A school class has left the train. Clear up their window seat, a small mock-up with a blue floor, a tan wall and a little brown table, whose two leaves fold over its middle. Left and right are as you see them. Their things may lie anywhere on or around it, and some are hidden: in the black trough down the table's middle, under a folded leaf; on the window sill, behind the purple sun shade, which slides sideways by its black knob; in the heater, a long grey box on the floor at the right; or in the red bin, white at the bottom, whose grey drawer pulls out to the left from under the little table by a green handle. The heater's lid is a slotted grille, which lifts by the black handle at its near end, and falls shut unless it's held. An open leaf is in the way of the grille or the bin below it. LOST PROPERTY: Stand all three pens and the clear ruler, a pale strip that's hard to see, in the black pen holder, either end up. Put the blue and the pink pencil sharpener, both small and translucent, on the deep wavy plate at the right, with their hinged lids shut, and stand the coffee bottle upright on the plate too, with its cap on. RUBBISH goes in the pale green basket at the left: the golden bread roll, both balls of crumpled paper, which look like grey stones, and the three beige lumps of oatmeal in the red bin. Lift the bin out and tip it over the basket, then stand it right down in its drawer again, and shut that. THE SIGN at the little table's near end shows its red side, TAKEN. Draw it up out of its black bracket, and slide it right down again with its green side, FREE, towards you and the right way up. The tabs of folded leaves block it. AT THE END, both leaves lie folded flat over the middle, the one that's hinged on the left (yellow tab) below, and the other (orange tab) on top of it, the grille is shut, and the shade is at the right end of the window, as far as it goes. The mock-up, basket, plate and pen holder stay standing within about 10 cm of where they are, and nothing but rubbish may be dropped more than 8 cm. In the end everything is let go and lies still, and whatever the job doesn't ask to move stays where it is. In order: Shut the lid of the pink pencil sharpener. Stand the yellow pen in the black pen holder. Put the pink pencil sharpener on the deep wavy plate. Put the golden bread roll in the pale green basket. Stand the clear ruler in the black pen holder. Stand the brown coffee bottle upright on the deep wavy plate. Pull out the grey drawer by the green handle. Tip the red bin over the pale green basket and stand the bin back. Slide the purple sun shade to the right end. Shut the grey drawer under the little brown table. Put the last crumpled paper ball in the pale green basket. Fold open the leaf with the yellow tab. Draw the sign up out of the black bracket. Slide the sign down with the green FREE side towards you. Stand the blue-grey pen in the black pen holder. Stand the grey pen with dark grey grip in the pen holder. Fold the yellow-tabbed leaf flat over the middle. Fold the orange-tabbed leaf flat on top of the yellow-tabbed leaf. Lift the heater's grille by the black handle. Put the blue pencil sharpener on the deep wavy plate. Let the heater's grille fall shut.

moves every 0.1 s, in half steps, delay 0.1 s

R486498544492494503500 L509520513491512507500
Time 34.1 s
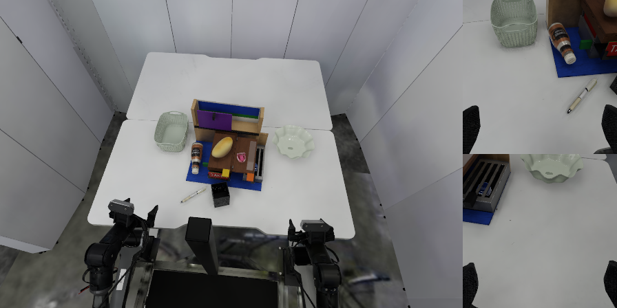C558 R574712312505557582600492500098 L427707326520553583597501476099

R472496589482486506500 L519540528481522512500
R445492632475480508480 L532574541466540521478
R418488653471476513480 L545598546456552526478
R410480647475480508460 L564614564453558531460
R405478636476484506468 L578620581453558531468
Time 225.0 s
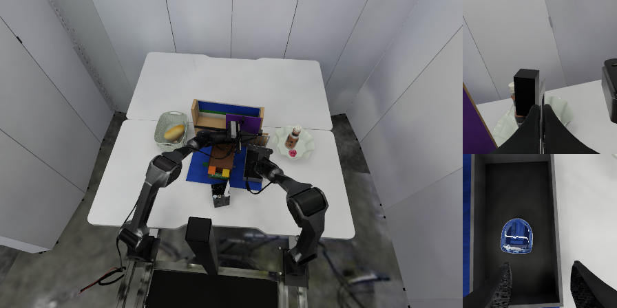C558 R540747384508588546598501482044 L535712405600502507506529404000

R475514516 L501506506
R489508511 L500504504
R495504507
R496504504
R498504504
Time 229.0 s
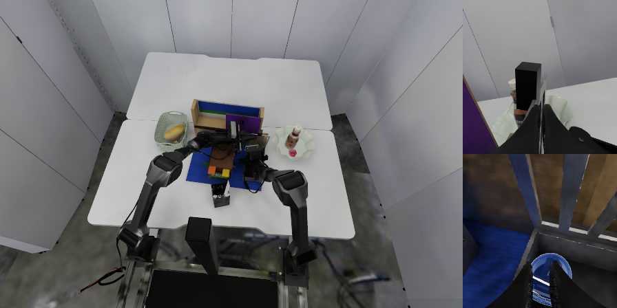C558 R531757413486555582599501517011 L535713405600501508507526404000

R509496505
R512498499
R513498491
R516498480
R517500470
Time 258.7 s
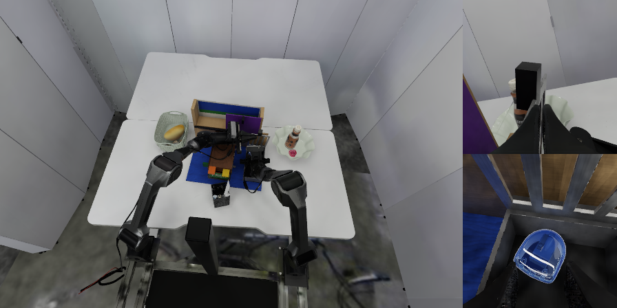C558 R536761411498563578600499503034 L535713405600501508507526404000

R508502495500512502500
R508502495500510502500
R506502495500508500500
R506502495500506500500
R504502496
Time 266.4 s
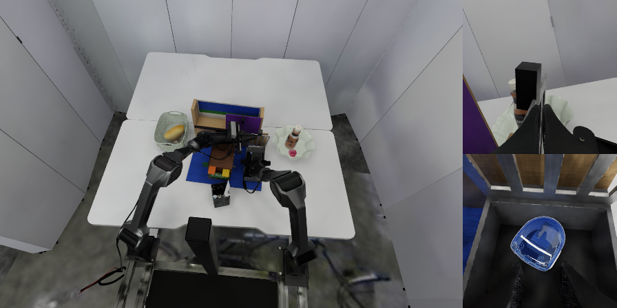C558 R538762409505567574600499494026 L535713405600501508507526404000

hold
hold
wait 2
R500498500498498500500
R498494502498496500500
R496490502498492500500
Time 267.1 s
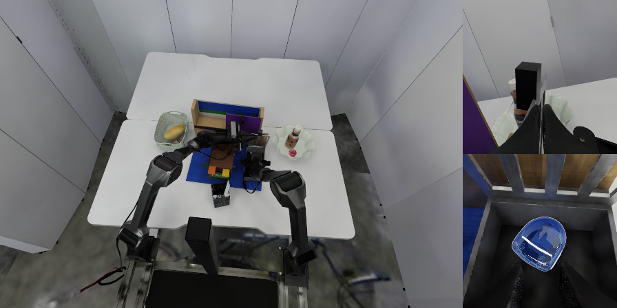C558 R538762409505567574600499495026 L535713405600501508507526404000

R494486503498488502500
R494484505498488502500
R496486504498488502500
R498490502496492502500
R498492502498494502500
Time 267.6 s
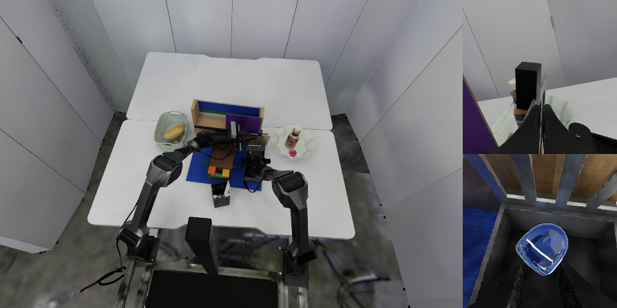C558 R537760409500567574600499502026 L535713405600501508507526404000

R498494502
R500496502
hold
hold
R500496502498500502521
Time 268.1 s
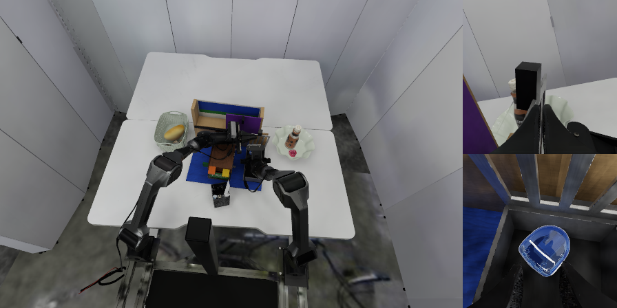C558 R536760409498567574600499504026 L535713405600501508507526404000

R500498502498500502521
R500498502498500502511
hold
hold
hold
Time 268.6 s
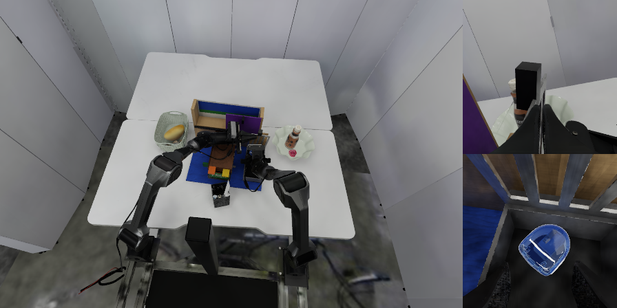C558 R536760409497568573600500504046 L535713405600501508507526404000

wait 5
R500500500502502500500
R500500502
R502498504504504500500
R502498504
R502498504504504500500
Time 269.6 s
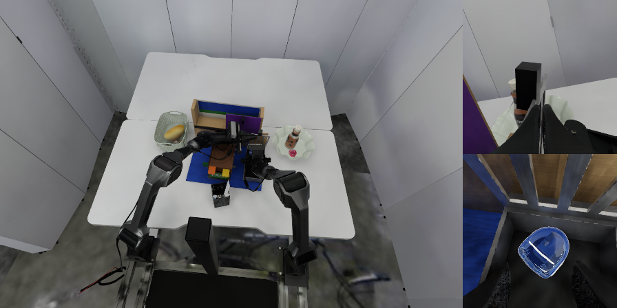C558 R537759410497568573600500504046 L535713405600501508507526404000

hold
hold
R502502504
R501502506
R499502508
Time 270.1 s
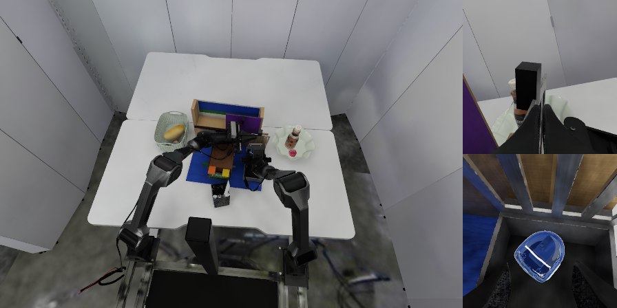C558 R537758410498567574600500502046 L535713405600501508507526404000

R499504510
R501506512
R503508512
R501510510
R501510510
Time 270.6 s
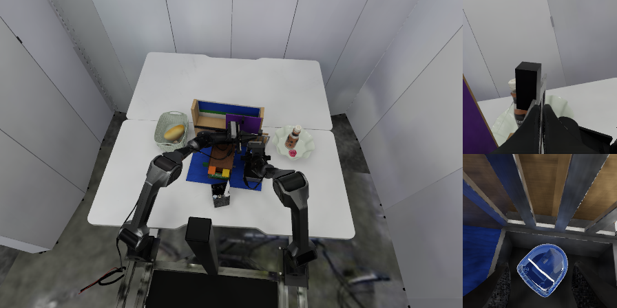C558 R537757413499565576600501501046 L535713405600501508507526404000

R501512508
R501512506
R500512504
R500512502
R500512500
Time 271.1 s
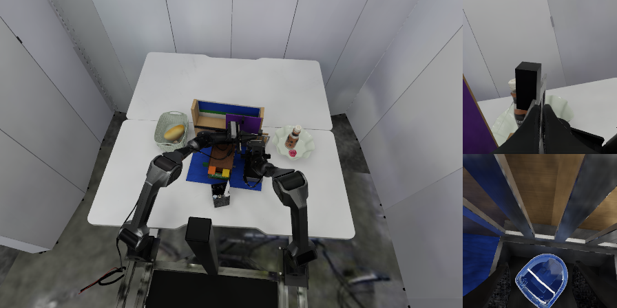C558 R537757415499565576600500501046 L535713405600501508507526404000

R500512498
R500512496
R500512496
R500510496
R500506498
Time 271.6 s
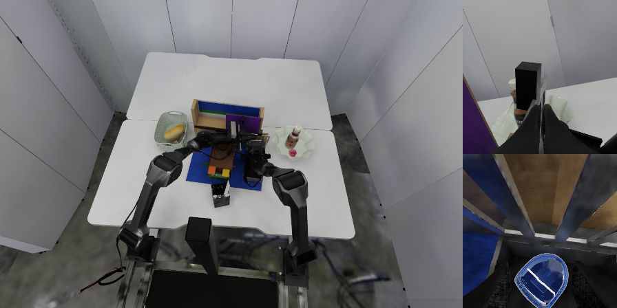C558 R537758415499566575600500501046 L535713405600501508507526404000

hold
hold
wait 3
R500502500
R500504500498502500500
R502506500
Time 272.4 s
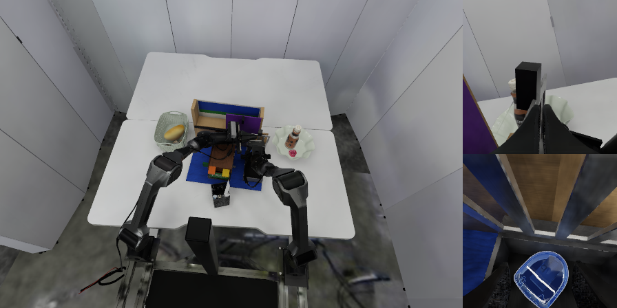C558 R537759415499567575600500502046 L535713405600501508507526404000

R502506500
R500506498498502500500
R500504500
hold
hold
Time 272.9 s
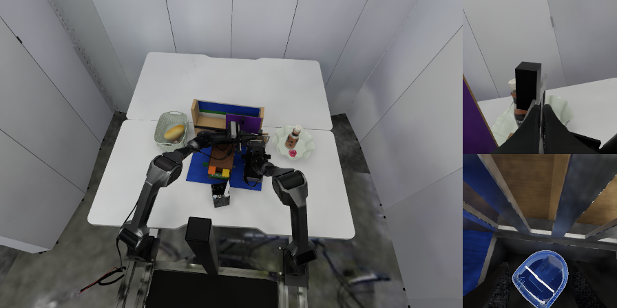C558 R538760415500567574600500500046 L535713405600501508507526404000

R498504498
R500502498
hold
R500502498500500500495
R500502498500500500495
R500502498500502500493
R502500500500500500493
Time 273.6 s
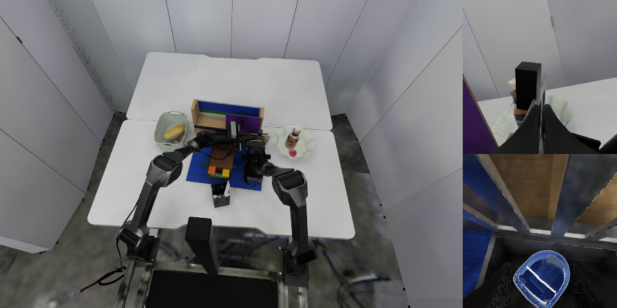C558 R538760415500568574600500500043 L535713405600501508507526404000

R502500500500500500495
R502502500500502500495
R500500498500500500506
hold
R502500498
R501498494
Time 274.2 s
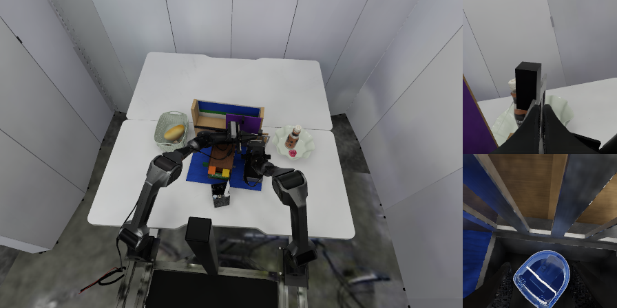C558 R538760415500568574600501500043 L535713405600501508507526404000

R501496488
R500494482
R501492474
R501492468
R500492462
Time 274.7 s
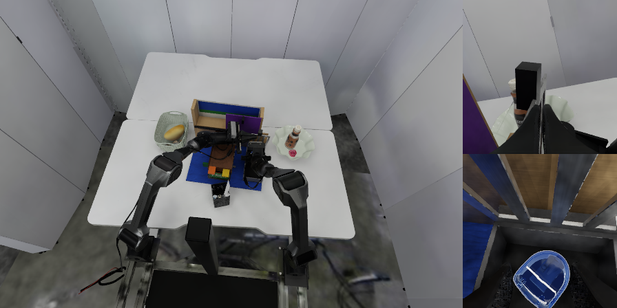C558 R537760412500568573600500500043 L535713405600501508507526404000

R500492460
R502490460
R502490460
R502492462
R501492466
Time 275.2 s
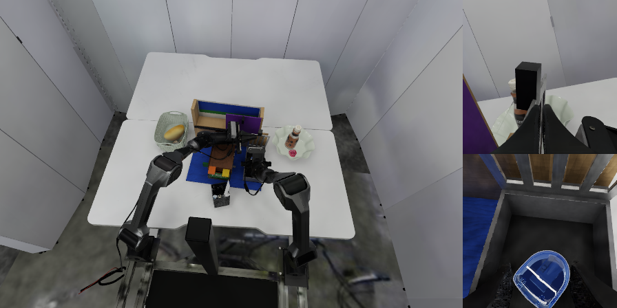C558 R537759404499569573600500500043 L535713405600501508507526404000

R502492476
R503490486
R503490494
R504490498
R504490500
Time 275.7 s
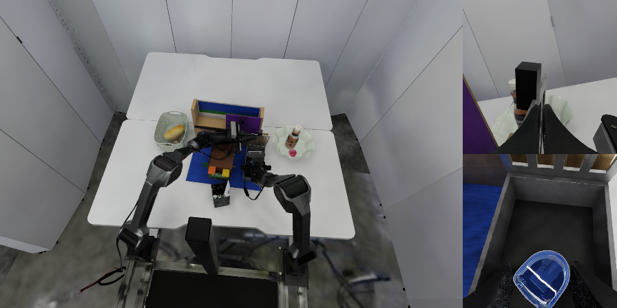C558 R536759399499569573600500501043 L535713405600501508507526404000

R504490500
R504490500
R504492502
R502492502
R500494504
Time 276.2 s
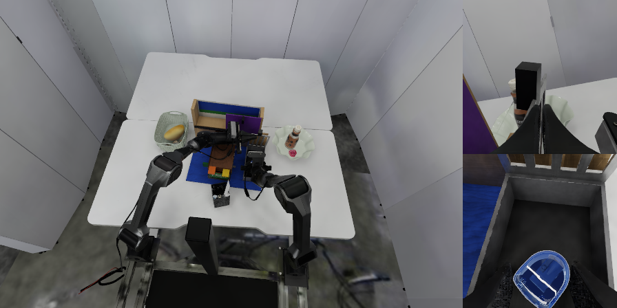C558 R537759399500568573600500500043 L535713405600501508507526404000

R500494504
R500496502
R500496502
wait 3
R500488498 L500500500500500500506
R501478494
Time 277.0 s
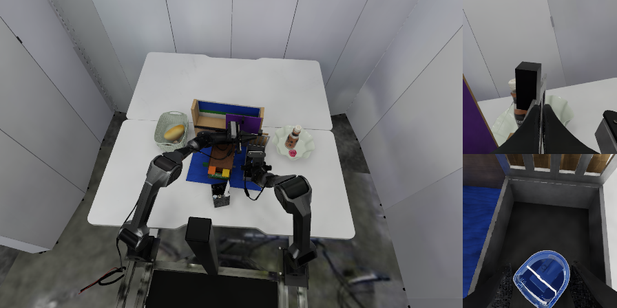C558 R537758399500568574600500500043 L535713405600501508507526404000

R507462487498500502500
R510456481496500504500
R527456483491500515500
R543458490488500525500
R562466502480504538500
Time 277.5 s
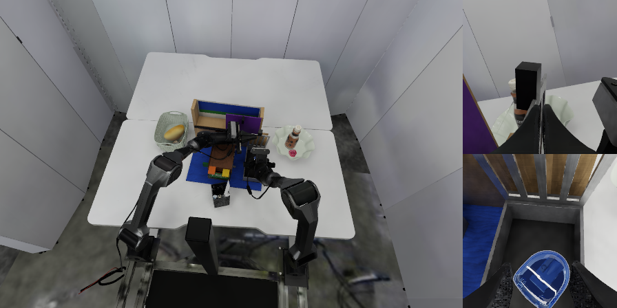C558 R540748398498567574600504499043 L535713405600501508507526404000

R571474509474506545500
R572478515470510545500
R568478521470514543500
R567482524469520535500
R567488526468522525500
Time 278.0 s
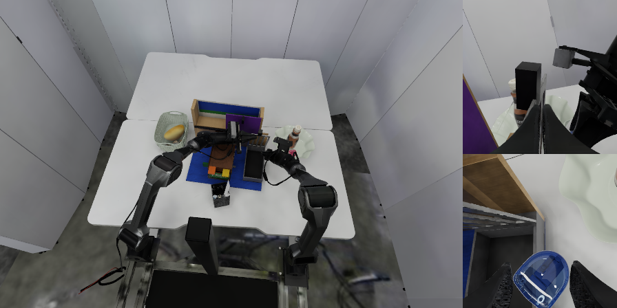C558 R557741402484575565594532486043 L535713405600501508507526404000

R561502524469528513500
R556510523468532505500
R548516521471536495500 L498500498500498502500
R542520522475536490500 L498502496
R534526521479538486500 L499504494500494502500
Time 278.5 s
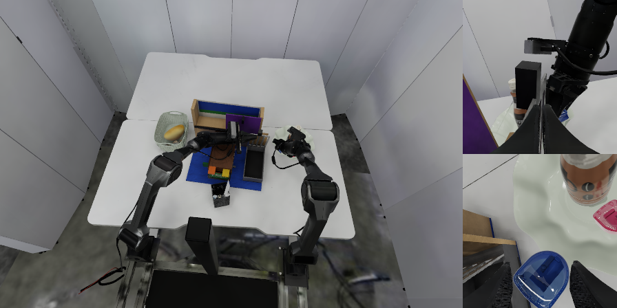C558 R570739409493584554586533461043 L535714405600502508507526404000

R526532522482538484500 L499500492500494502500
R516540521484536481500 L501498490500492502500
R514546521486534479500 L503496488500492502500
R510552519488526483500 L503498486500492502500
R510556517491520487500 L503498486500492502500
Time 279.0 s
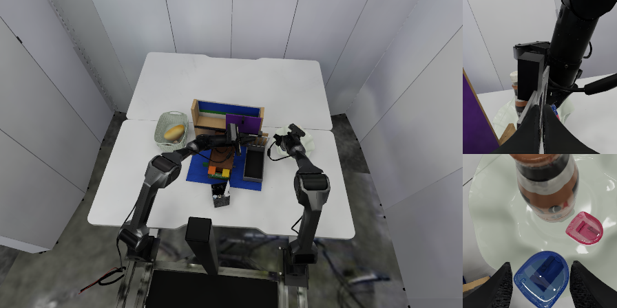C558 R575745415515587546576519438043 L534715404599504513511525404000

R507554511493512493500 L503498486500490502500
R505552508493506495500 L503498486500490502500
R502542504496502496500 L503498486500488502500
R499534506 L503498486500488502500
R497524506 L503498486500488500500
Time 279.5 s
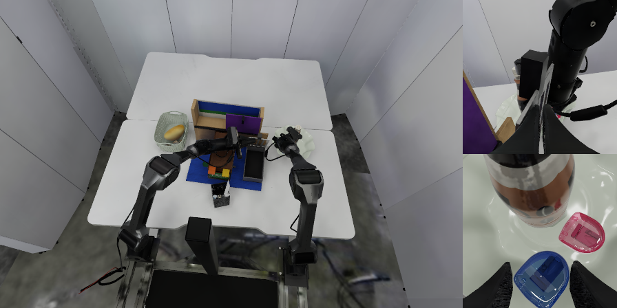C558 R577754416523588542573513433043 L534716402598507520518525405000

R496518504 L501498486500488500500
R496514502 L500500484500486500500
R496512500 L500500484500486500500
R498510500 L502502484500484500500
R498510500 L502502484500482500500
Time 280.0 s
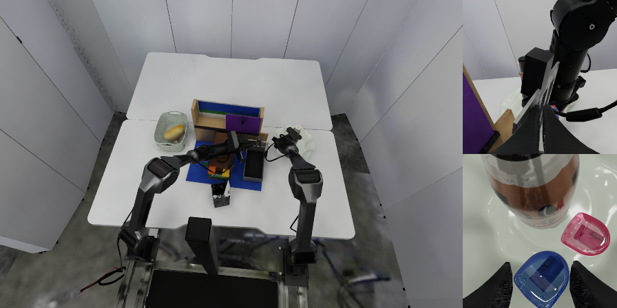C558 R577755417523588542573513433043 L533718400595508529527525407000

R496508500498500500514 L502502482500480502500
R496504500498500500511 L502504480500478502500
R496504500498500500505 L504504480500478502500
R498504498 L504506480498476502500
R500504496 L504506482498476502500
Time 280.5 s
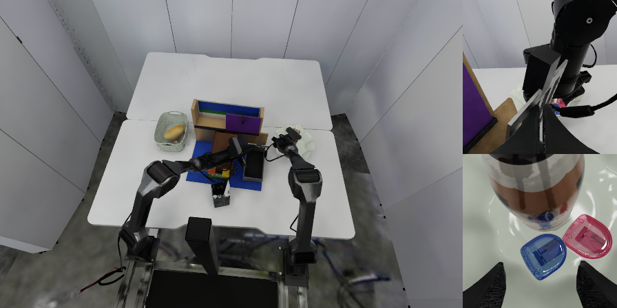C558 R576756418523588542573513433053 L533720397590511543540525412000

R500502496 L502506482496476504500
R499492492 L502506482495476507500
R499480490 L502508482495476509500
R499462486 L504508482495476509500
R496442482 L504508482493478509500
